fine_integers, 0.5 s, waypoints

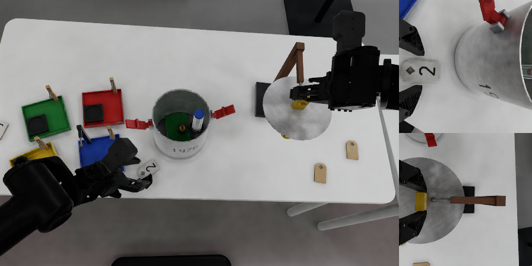R 528 -301 280, 37 -3 -93, -9 -100 0, 30. L 414 98 38, 38 -48 -79, -79 -62 0, 45. Camera 168 21 962, 36 -9 -93, -2 -100 8
52795,-30124,27953,30657,-1372,5975,2975,41389,9793,3763,24556,-11922,8499,4480

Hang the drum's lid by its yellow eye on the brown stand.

53642,-29894,27949,30613,-1475,5793,0,41403,9797,3764,24560,-11908,8496,4576
